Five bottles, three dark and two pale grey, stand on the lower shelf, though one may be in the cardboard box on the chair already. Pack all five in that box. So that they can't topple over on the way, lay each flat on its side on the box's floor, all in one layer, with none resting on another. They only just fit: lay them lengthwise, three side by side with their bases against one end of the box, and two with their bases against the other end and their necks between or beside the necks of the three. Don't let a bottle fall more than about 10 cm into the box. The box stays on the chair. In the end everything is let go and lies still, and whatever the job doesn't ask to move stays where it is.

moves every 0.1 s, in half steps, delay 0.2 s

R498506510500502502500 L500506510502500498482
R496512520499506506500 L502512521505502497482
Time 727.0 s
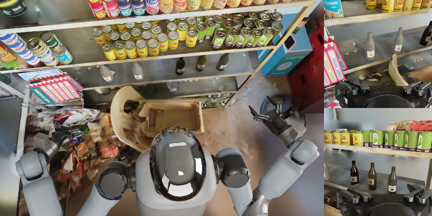C572 R616746339457526587590499545103e595764211 L397751318528559576595497467104e409720178

R493516523496508507500e502486480 L503516525507502497487e480472506
R491516523497506505500e508478475 L501516525507502497500e479460504
R489520520497504505500 L502522521503502497500
R491518523499506506500 L499520522505500497500
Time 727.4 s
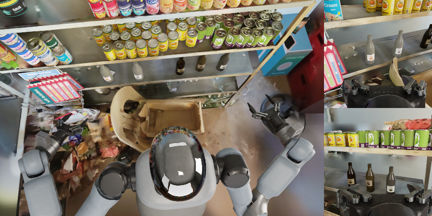C572 R615749343461526588592504540103e595764209 L397754323530555578594497466087e407718179

R491516525499508506500e502492490 L501516525507500497500
R492510517499504504500e512480482 L500510516e484480509
R491514512495502503500 L500510518504502499500e479476510
R496514520497506505500 L500516520504502499500
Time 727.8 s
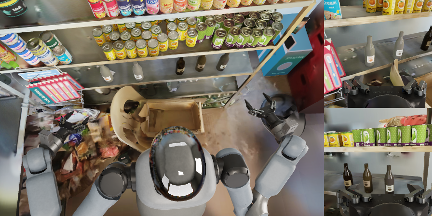C572 R614751347463525589593507536103e595763208 L398756327531552580594496465087e404717181

R491514525496506507500 L501520523505502497500
R491514525496506507500e516486491 L501516525507502497500
R492514525497506505500e522478484 L499516524507502497500
R489520520495506505500 L499516524505500497500
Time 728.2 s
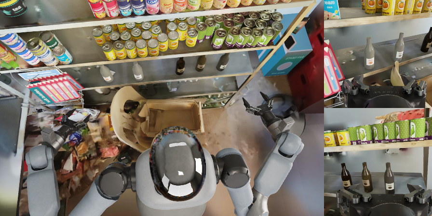C572 R613754352466525591594512531103e596762208 L398759331533548581593497464087e400716184

R489516522497506505500 L498518526505500497500
R492508519e516486493 L502512519
R494510519499504504500e525478489 L500512518505502497500
R494518519495506503500 L501512523507502497500
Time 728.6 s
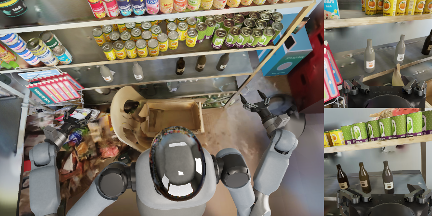C572 R611757357470526592595516527103e599761208 L398763336535545582593496463087e397718188

R491518523497506503500 L499516524507500497500
R491512525498504502500e522488503 L499516524507500497500
R491514525498504502500e529480498 L500516527505502497500
R489518522498504502500 L500516527505502497500
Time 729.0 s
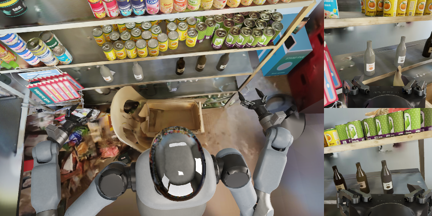C572 R610760361473528592596518522103e602759208 L399766341537540584592497461087e394719192

R489518522497506503500 L498516526507502497500
R494510519e524486503 L498514518
R494508519498502500500e535476499 L498514520505500497500
R494518519497504497500 L499514524507500497500
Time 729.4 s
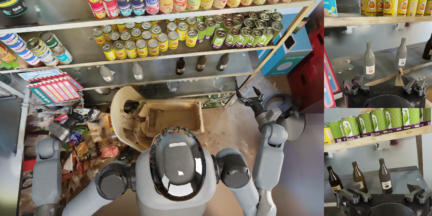C572 R609762365475528593596520519103e605758209 L399769345538537585592497460087e391720196

R491518523 L499518524505500497500
R491514525498504500500e528488512 L499516524505502497500
R494514525e536480512 L499516524507502497500
R491518523497504497500 L498516526507500497500
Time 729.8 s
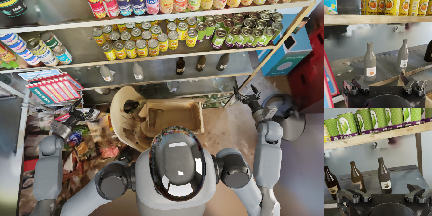C572 R608765370479530593597519516103e609756211 L400772350540532586591497459087e388722201

R493520523496506499500 L498518526505500497500
R492510519e524488513 L498512520504500499500
R494508519498502498500e534480514 L498512520504500499500
R495518521497502495500 L499516522507502497500
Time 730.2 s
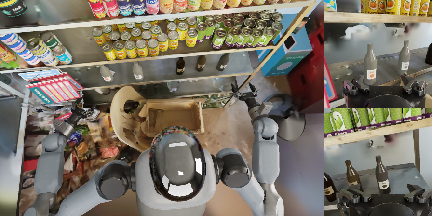C572 R607768374482532593597518513103e614755215 L400775355541528587591497458087e385723206

R491518525497504495500 L499516524507502497500
R494514525499504496500 L497518524505500497500
R491512525498502498500e529488525 L498516526505500497500
R494514525497504497500e535482526 L498516526507502497500
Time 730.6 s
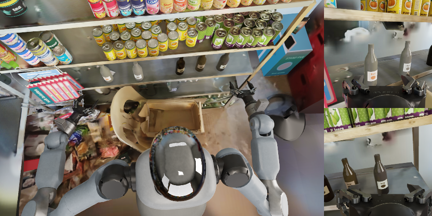C572 R605771378485534593598516510103e618753218 L400778359543524587590497457087e383725211

R492516525497504495500 L498516526507502497500
R494512519 L498514520
R494510519497502497500 L498512520504500499500
R497512524497504495500e526488530 L499512524507500497500
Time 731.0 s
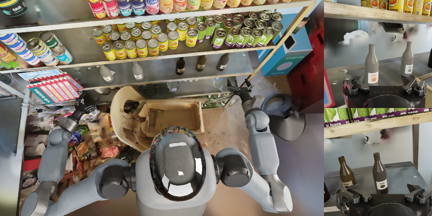C572 R604774383488537592599514507103e623752224 L401781364544520588590497456087e382728218

R492512527497502495500e530486533 L499516524507502497500
R492516525495502495500 L499518524507502497500
R494514525497504495500 L496518526506500499500
R492512525497502495500 L499518524505500497500
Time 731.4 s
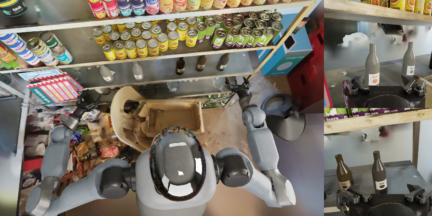C572 R603777388492539592599510505103e626752230 L401784369546515588589498454087e383734222

R494514525497502495500e522488538 L501516525505500497500
R497510522e526482532 L498512520504500499500
R496512520497502497500 L500512520506502499500
R495514521495504497500 L499516522507502497500
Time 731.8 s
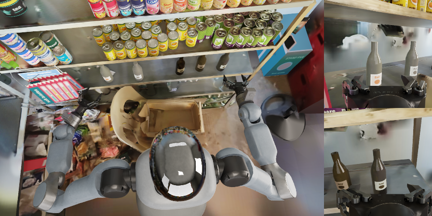C572 R602779392494541591600508503103e628752236 L402787373547511588588498453087e385741227

R492510527495504497500 L501520525505500497500
R492512527495504497500e519490545 L499518524507500497500
R494512527495504497500e523482546 L501516525507500497500
R496514526495504495500 L499520524505500497500
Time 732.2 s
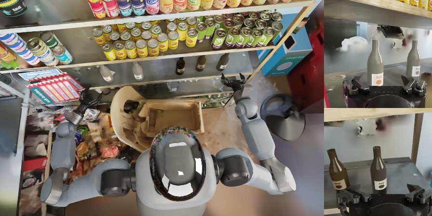C572 R600782396497545589600506500103e629752242 L402789377548507588588499452087e388747232

R494514525495504497500 L501516525507502497500
R493510521e511492535 L500514520
R496506520496502499500e515482534 L498516518502500498500
R498508518495502497500 L500512516504500499500
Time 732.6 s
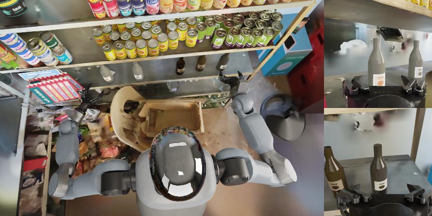C572 R599784401500548588600504497103e631751250 L403792382549503587587499451087e391753237

R496508518497502497500 L502512517505500497500
R497508516496504499500e508490528 L503514515
R499508514e514482530 L501512515502500498500
R501502515498502498500 L501510513
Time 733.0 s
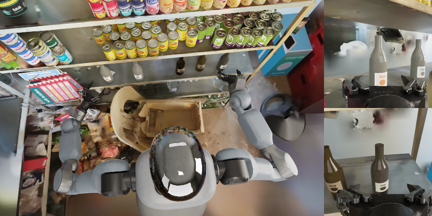C572 R598787404503551586600503495103e632750256 L403795385549500587587499451087e394757242

R499506512496502499500 L502510511502500498500
R495506511e507488524 L500508508504502499500
R497504512498502500500e513480523 L500508508
R502504509 L498508510
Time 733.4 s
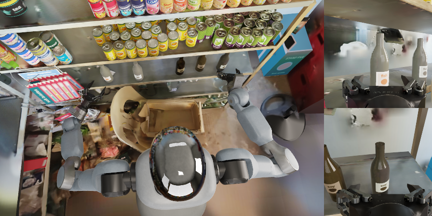C572 R597787406503552585600503494103e633748260 L404796387550497587587500450087e396759245

R500502510498502498500 L502506509
R500504510 L504508509502500498500e517516514
R498504510498502500500e507484522 L505508507e519518516
R498506508e511478523 L500506508502500498500
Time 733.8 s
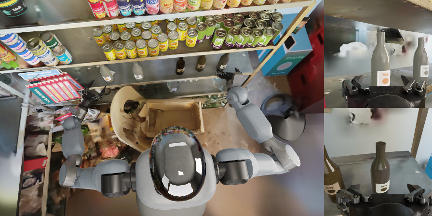C572 R597788408505554584600501493103e635746264 L404798389550497586586500450087e398761249

R502500511497502497500 L496502509
R500504510 L498504510504500499500
R497502512 L502506509
R498506508498502500500e506486518 L502510509
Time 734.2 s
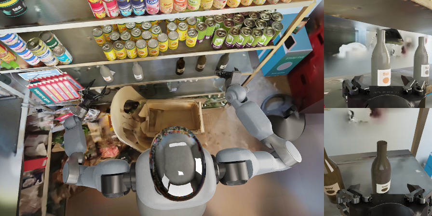C572 R597789410507555583600500492103e635744268 L404798390550494586586500450087e400763251

R499502504e507484514 L501504504
R503496503
hold
hold
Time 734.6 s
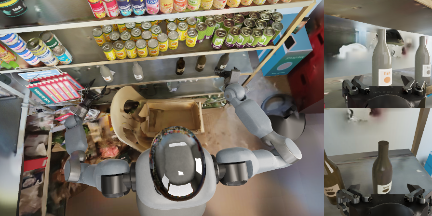C572 R596790411507556583600500492103e635744270 L404799391550494586586500450087e401764253

hold
R505514526
R507528544
R504528536
R506524528
R502520529e494498525
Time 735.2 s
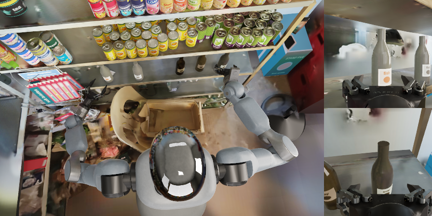C572 R598793416508556583600500491103e633746273 L404799391550494586586500450087e401764253

R501518523e499492524
R502512519
R504510517
R501512515
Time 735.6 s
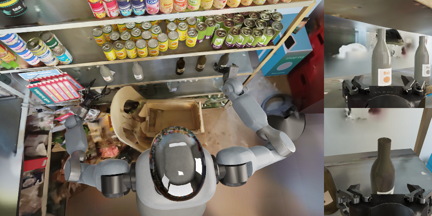C572 R598796421508556583600500491103e632747277 L404799391550494586586500450087e401764253

R500510510
R500508510
R498504508e504490509
R499504506500500502471e504488511
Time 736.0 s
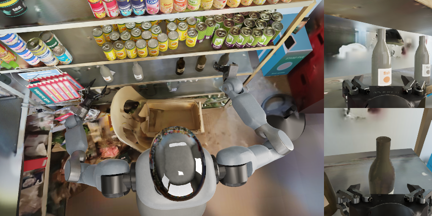C572 R598798424507556583600500491103e631747280 L404799391550494586586500450087e401764253

R502504509500500500471
R502506511500500500479
R497506505500500500495
R498504502500500500460
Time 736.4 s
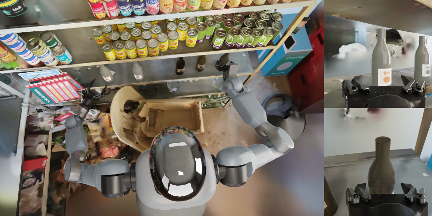C572 R599799425507556583600500491075e631746281 L404799391550494586586500450087e401764253

R498502502500500500460
R498500502500500500460
R500502500500500500460
R500502500500500500460
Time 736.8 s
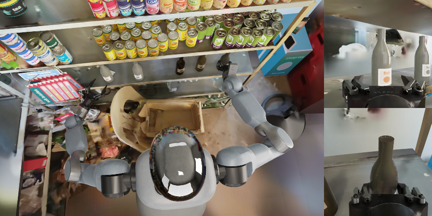C572 R598799425507556583600500491057e630746281 L404799391550494586586500450087e401764253

R500502500500500500460
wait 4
R485472486494504507490
R471444475491508514490
R450440467491508521490
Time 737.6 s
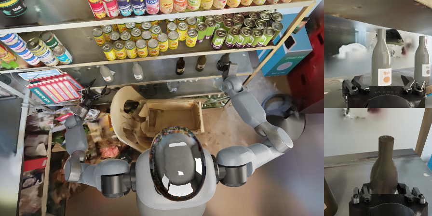C572 R598799424508558581599501489057e630747281 L404799391550494586586500450087e401764253

R445448463491510523490
R454468467492508517490e503492505
R450476468492508519490e505490507
R451474463489512520490
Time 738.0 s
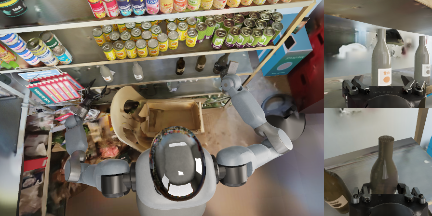C572 R589793415505567574597514481057e630747281 L404799391550494586586500450087e401764253

R455474472494508517490
R449478472494508519490
R449490462489512522490e494504509
R449488472492508519490e498498508
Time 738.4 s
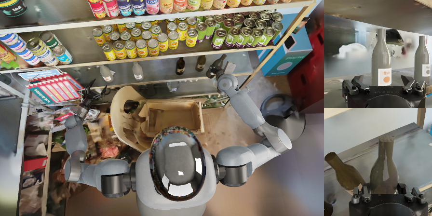C572 R579792406501575567592526470057e629748282 L404799391550494586586500450087e401764253

R453490473492508517490
R448496468491512523490
R447496472493510521490
R451500471492510519490
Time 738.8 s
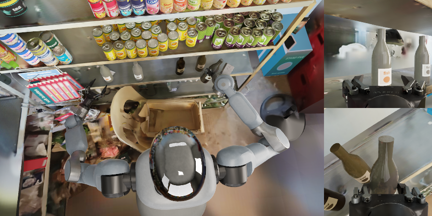C572 R569794399495580560585535460057e626751283 L404799391550494586586500450087e401764253

R446502466491512523490
R447502470491508521490
R449504470491508521490
R448504468491512523490e494506499
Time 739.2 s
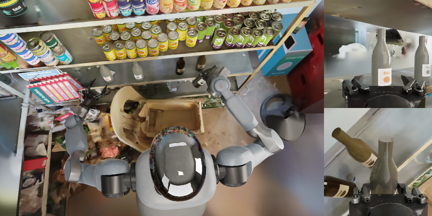C572 R560797392489583555577542452057e623754282 L404799391550494586586500450087e401764253

R450504468492510519490e500500500
R452506469492510519490
R445504470491512523490
R447506470491508521490
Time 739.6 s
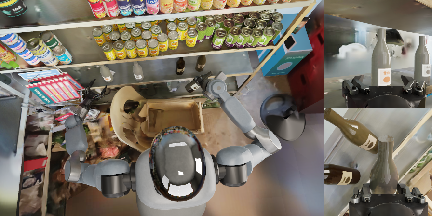C572 R552799386482585550566548442057e621757281 L404799391550494586586500450087e401764253

R450506468491510521490e497504497
R446506468489512522490e499502496
R450506468490508518490
R447506470492510519490
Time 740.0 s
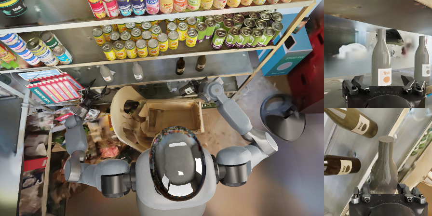C572 R541803378473586544553551432057e619760279 L404799391550494586586500450087e401764253

R442510465489512522490
R446506468491510521490e496508489
R449504470491510521490e498504489
R446508466489510522490
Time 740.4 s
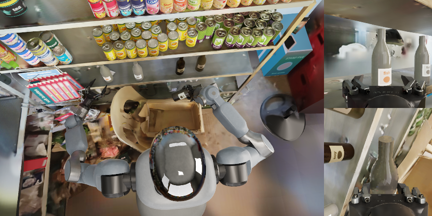C572 R530807371464585539538551423057e616764276 L404799391550494586586500450087e401764253

R448506468491510521490
R449506470491510521490
R443506469489512522490
R450506468489510520490
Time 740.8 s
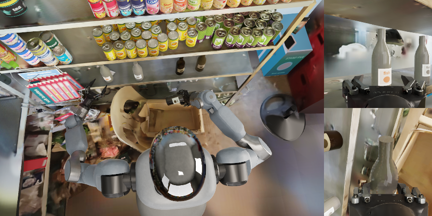C572 R520810363455582535525549416057e613767272 L404799391550494586586500450087e401764253

R450506468489510520490
R451506473491512521490
R449506470491510521490
R473500484495506513490
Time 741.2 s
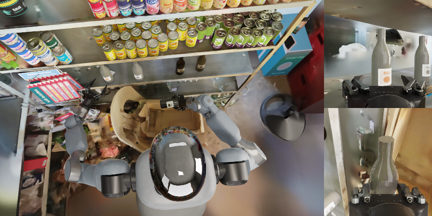C572 R511813357448579532513545411057e608771267 L404799391550494586586500450087e401764253

R478498489496506509490
R475498491498506510490
R470498485495504511490
R478498489496504509490
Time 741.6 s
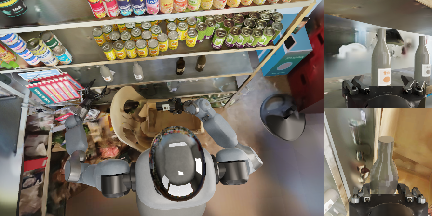C572 R505815353443576531505541409057e604774261 L404799391550494586586500450087e401764253

R482494496498504508490
R486494497499504506490
R486494497499504506490
R488492497501502506490
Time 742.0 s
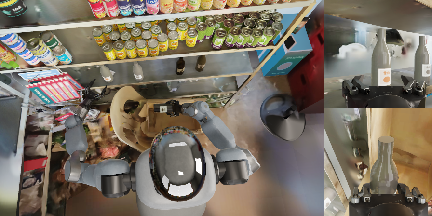C572 R503816351441575530501538408057e602775259 L404799391550494586586500450087e401764253

R488492497501502506490
R488492497e483508484
R488492497499502506490e481510486
R492490500
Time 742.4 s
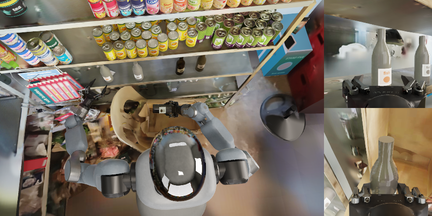C572 R501817350440574530499537407057e601776257 L404799391550494586586500450087e401764253

R497490503
R495490503
R495490503
R495490503
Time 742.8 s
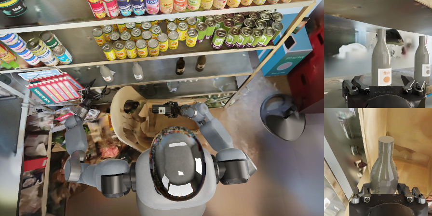C572 R501817350439573530498536407057e599777256 L404799391550494586586500450087e401764253

R495490503
R495490503
R497490503
R497492503
R500496502
R500496502
R500496502
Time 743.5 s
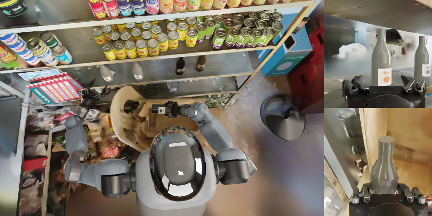C572 R500816350439573530498537407057e599777256 L404799391550494586586500450087e401764253

R496526501496500499490
R491556502490500498490
R492574500486498497490
R492574500486498497490
R494576501487500495490e468512514
R490574500486500497490e466512513
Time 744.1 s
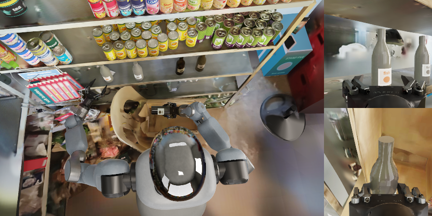C572 R499830350440576523499529404057e595779258 L404799391550494586586500450087e401764253

R490574498486500497490
R494576501486500497490
R492576500486498497490
R489576502486500497490
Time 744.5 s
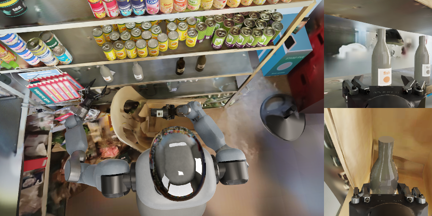C572 R497843350441579517500521402057e590780261 L404799391550494586586500450087e401764253

R489574504489500495490
R487572501491500496490
R487572505
R486568507500500498490
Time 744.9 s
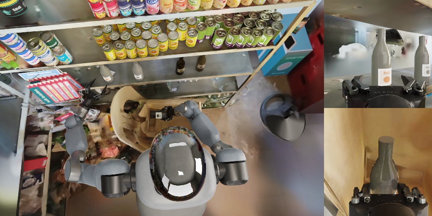C572 R494859351443581511500513401057e583782266 L404799391550494586586500450087e401764253

R489552504
R490542500e497498522
R491536504500498498490e501496525
R497532503
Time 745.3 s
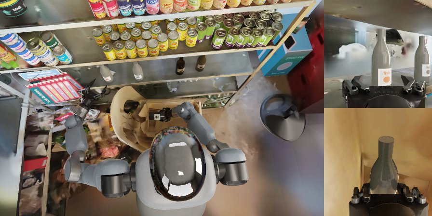C572 R491868352443581511500514401057e580782269 L404799391550494586586500450087e401764253

R498526502
R494520501
R496516501
R498514502
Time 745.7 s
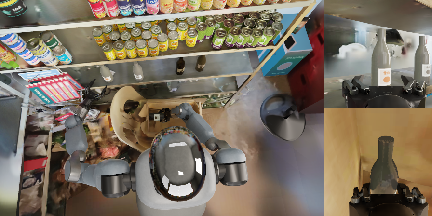C572 R490873352443582511501514401057e579782272 L404799391550494586586500450087e401764253

R498512500
R498510500e506496511
R498510500e508496512
R502512500
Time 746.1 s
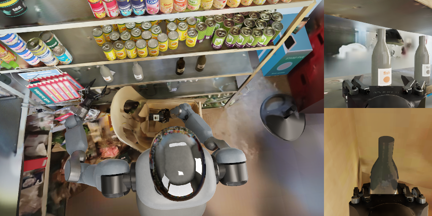C572 R490875352443582511501514401057e578782273 L404799391550494586586500450087e401764253

R502510500
R500506500500500498514
R498500502500500500511
R498498502500500500509
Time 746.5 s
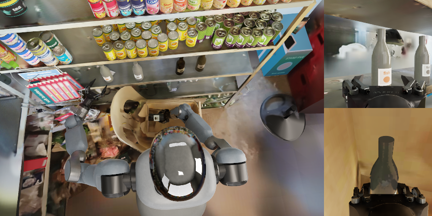C572 R490877352444582511501514401061e578781274 L404799391550494586586500450087e401764253

R505504497
R505508495
R505508495
R505508495
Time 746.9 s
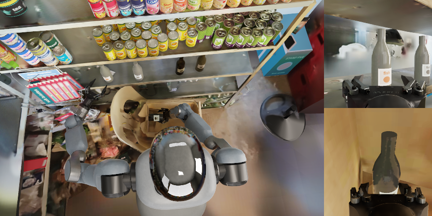C572 R489876353443582511501514401067e578781274 L404799391550494586586500450087e401764253

R507508495
R507508495
R505506495
R503504497
R503504497
R503502497
R503502497
R503502497
R503502497
R502502498
R503504497
R503504497
R503504497
R503504497
R503502497
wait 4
R522468493505498497500
R545436489510496494500
R544424493523492491500
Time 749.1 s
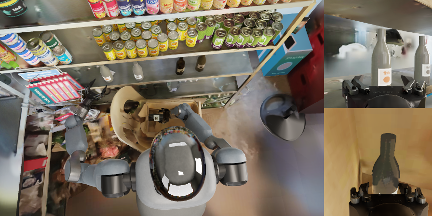C572 R493873352445583512502516401067e583781271 L404799391550494586586500450087e401764253

R531428501533490489500
R526434495533486489500
R529436498534486487500
R533434507534486487500
